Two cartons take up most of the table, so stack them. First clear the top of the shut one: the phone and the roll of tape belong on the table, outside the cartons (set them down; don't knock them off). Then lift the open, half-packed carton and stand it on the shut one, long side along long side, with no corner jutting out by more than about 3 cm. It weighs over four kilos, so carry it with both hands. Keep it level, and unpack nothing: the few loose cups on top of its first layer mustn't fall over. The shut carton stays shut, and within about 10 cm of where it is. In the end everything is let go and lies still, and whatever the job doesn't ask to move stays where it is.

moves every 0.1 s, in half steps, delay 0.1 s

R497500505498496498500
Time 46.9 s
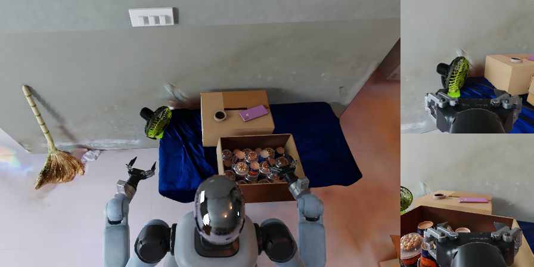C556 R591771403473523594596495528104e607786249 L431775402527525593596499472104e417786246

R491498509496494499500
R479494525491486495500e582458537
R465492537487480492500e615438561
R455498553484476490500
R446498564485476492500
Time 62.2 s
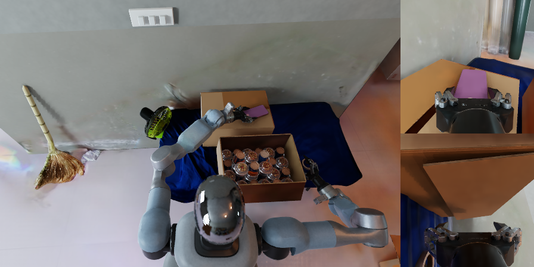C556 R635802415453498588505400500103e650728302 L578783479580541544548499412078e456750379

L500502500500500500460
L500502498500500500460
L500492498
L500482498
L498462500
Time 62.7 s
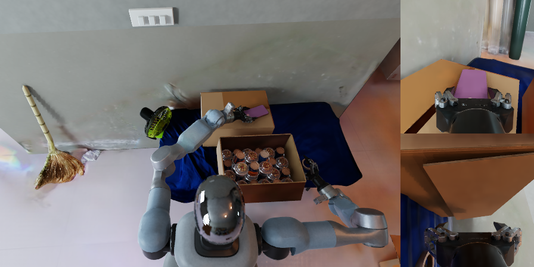C556 R635802415453498588505400500103e650728302 L578783478580541544548499412078e456750379

L498444502
L499448504
L500464502e491468507
L498482502e493476505
L495492505
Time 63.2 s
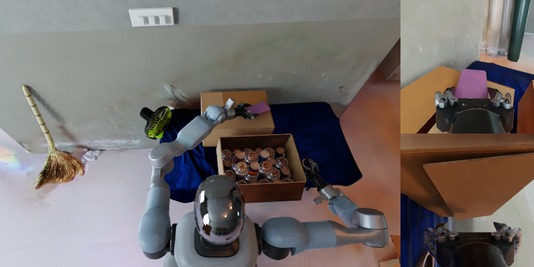C556 R635802415453498588505400500103e650728302 L579774478580541543548498412078e455745380

L496496503
L496496503
L496496503
L496496503
L496496503
L498496502
L500496500
hold
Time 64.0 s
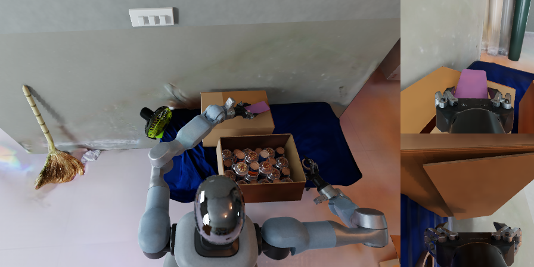C556 R635802415453498588505400500103e650728302 L578774478580541543548499412078e454744380

hold
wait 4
L492498497
L485498492
L460500473
L441502456
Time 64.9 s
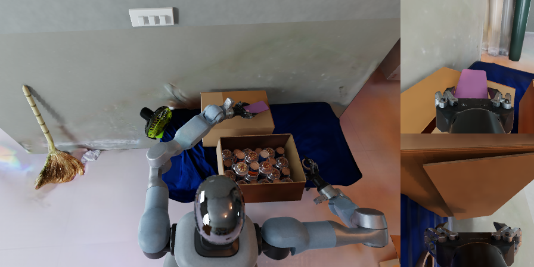C556 R635802415453498588505400500103e650728302 L575773477580541544548500413078e449744379

L417500437
L402500423e369508462
L395496416e366502450
L395498412
L397500411500502500490
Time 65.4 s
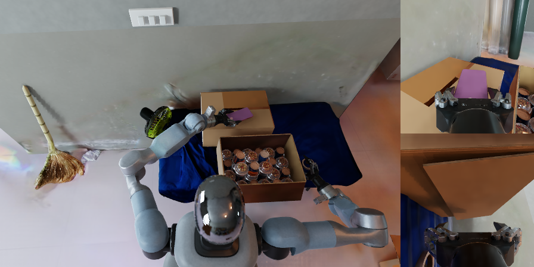C556 R635802415453498588505400500103e650728302 L549772463579541545549500413078e420747370

L395498414
L393498414
L391498414
L391498416
L394496418500500498490
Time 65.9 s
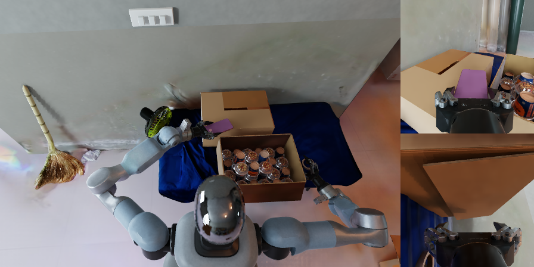C556 R635802415453498588505400500103e650728302 L520772443579541545549500413078e393745348

L392504418
L390514418
L395540424
L400560431498498502490
L419598441
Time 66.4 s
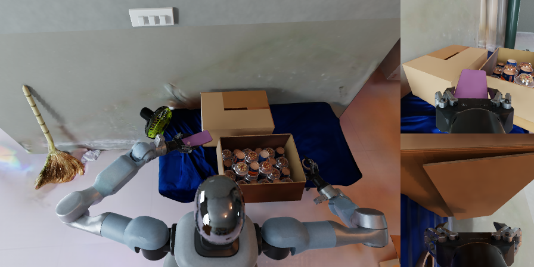C556 R635802415453498588505400500103e650728302 L491775424580540546550501413078e375738320

L437618452
L461638467e499524480
L473646483e506542501
L491640491
L497634494
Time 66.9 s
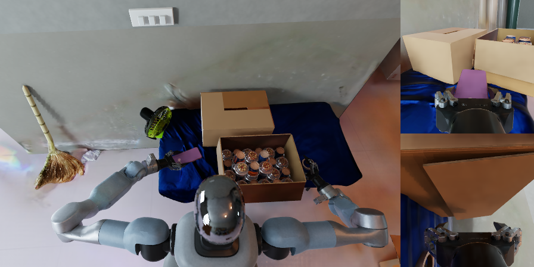C556 R635802415453498588505400500103e650728302 L479804416579540546550501413078e373740310

L497614496
L497596496
L498566500
L500548498e508530503
L500530498e506522497
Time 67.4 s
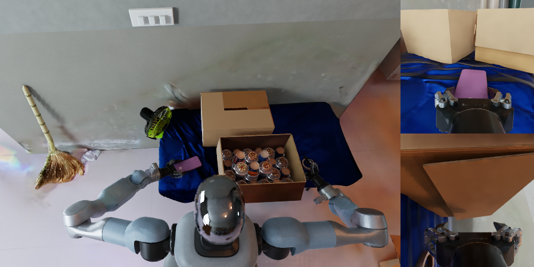C556 R635802415453498588505400500103e650728302 L479827416579541546550500413078e377749315

L502520498
L502510498500498498527
L504504497500498498527
L503506495498500500524
L501508496498500500509
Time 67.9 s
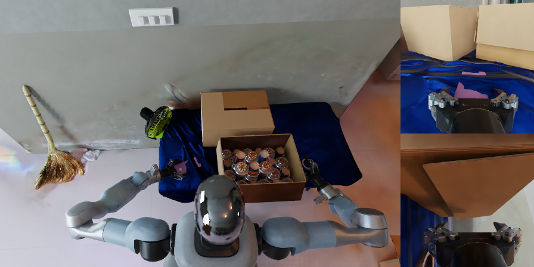C556 R635802415453498588505400500103e650728302 L479829416579540547551501414099e377752315

L501506496
L501506496
L501506496
L501508496
L501508496
L501506496
L501506496
L501506496
L501506496
L501506496
L502504498
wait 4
L496492499
L494484497
L485456492
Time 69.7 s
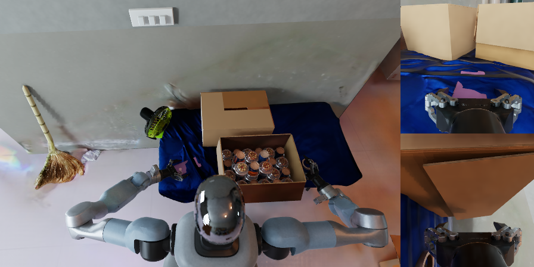C556 R635802415453498588505400500103e650728302 L479829415579540546551500414103e377751314

L478430489504500501500
L486422490517500510500
L502430488526500515500
L526442484537500521500
L537454489546500526500
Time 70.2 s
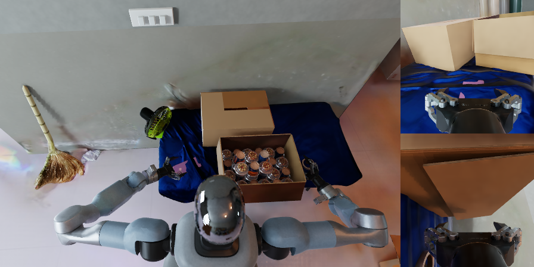C556 R635802415453498588505400500103e650728302 L476815413574541553551517416103e373743308

L552460481548502528500
L552468481549500530500
L560470482551500529500
L568474480551500529500e514556512
L574480482551500529500e523574517
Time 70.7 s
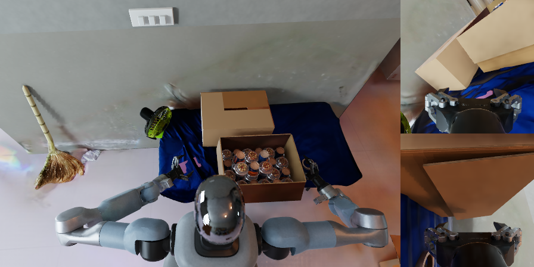C556 R635802415453498588505400500103e650728302 L487806412562531572540567437103e374746308

L574482484550498527500
L579490485548498528500
L581498485546498528500
L573502488540500525500
L563508491533500522500
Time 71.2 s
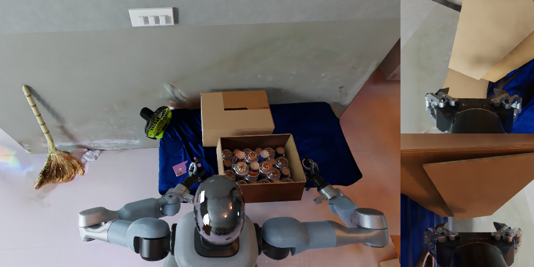C556 R635802415453498588505400500103e650728302 L506802409555510583518596477103e384766316

L550506495529498518500e544562510
L546506496524498515500e542558498
L526510500513498508500
L516508502509500505500
L506502501505500503500
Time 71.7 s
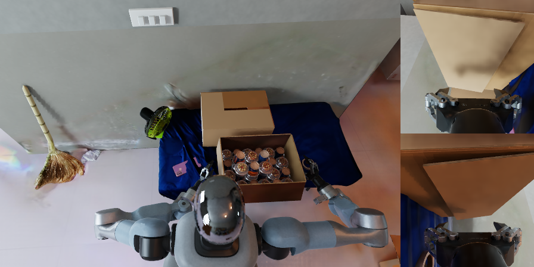C556 R635802415453498588505400500103e650728302 L518803407554499584505600498103e393779319

L502502500e504510487
Le502508488
hold
hold
hold
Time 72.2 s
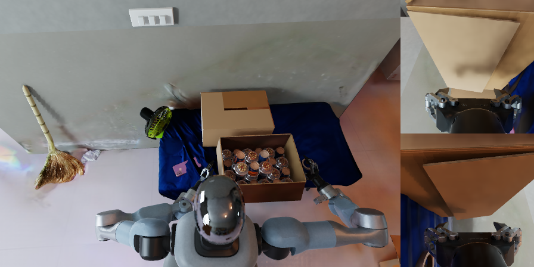C556 R635802415453498588505400500103e650728302 L518803408554499584504600499103e394781318

R490500499 L512496502502500502500
R480502501500502500500 L523496503
R469502498 L531498502e529536488
R465498497 L535500501e533544479
R469496498 L527502502
R476494499 L521502503
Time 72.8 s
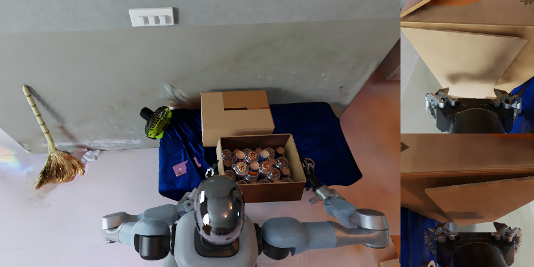C556 R628803415454498589504400500103e650728301 L525803408554498584503600500103e399787316

R486484502 L513488504502498500500e519524479
R492472503502502502500 L508474503e516524470
R491466505506500503500 L510466497501500496500
R489468506505498503500 L513460494505504493500
R487464508506498503500 L517456494507504493500
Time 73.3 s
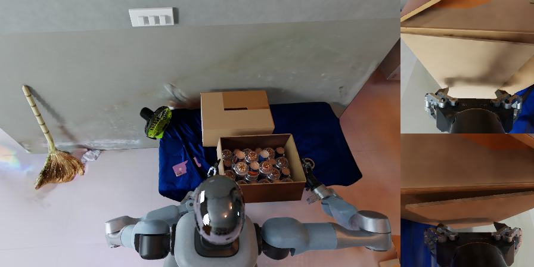C556 R626800415455498589504400500104e651726299 L527801409553499585503600499104e403791312

R481458509509498505500 L519448493509504493500e520524467
R480450513511496507500 L521438493509504493500e523528459
R478442515511496507500 L521430491511504490500
R478434515511496507500 L521420491511506490500
R480426515511496507500 L521414489513506492500e515514480
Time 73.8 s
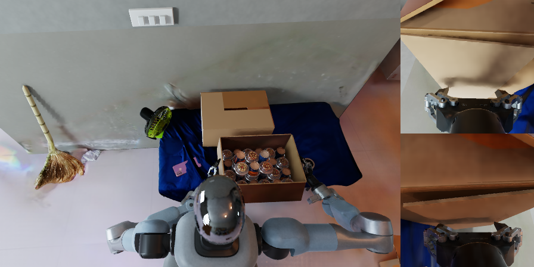C556 R626799414455499589504400501104e651725297 L527801409552501585502600498104e405794307

R478422517513496508500 L519406491515506492500e518520471
R476420517513496508500 L517404492515506490500
R476428515513496506500 L517414490513506490500
R478432515513496506500 L518420487513506492500e520516481
R478442515511496507500 L519430489511504492500e520516481
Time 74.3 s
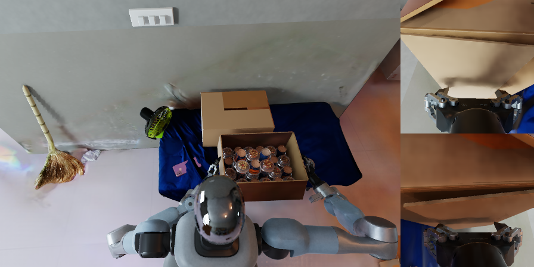C556 R626793414455499589504400501104e651723292 L527795409553500585503600498104e407796303

R478446515511496507500 L519432489513504490500
R476448515511496507500 L517436490513506492500
R476450515511496507500 L517436490513506492500
R476450515513496506500 L517436490513506492500
R478450515513496506500 L519436489513506492500
